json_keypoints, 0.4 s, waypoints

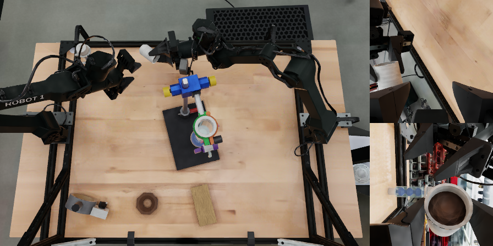R 236 106 169, -18 98 -6, -4 5 100, 38. L 193 170 139, 48 -58 -66, -42 51 -75, 57. Camera -160 -3 949, 21 1 -98, 0 -100 -1
{"right": {"points": [258.0, -11.9, 176.1, 237.0, 104.3, 140.2, 234.8, 107.3, 198.0]}, "left": {"points": [134.9, 239.3, 218.2, 176.4, 189.4, 110.1, 208.8, 150.0, 168.4]}}

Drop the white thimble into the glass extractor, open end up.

{"right": {"points": [252.3, -1.2, 269.4, 247.9, 115.8, 241.2, 255.7, 118.8, 259.4]}, "left": {"points": [110.8, 260.9, 176.6, 175.4, 263.8, 68.1, 211.7, 213.7, 117.0]}}
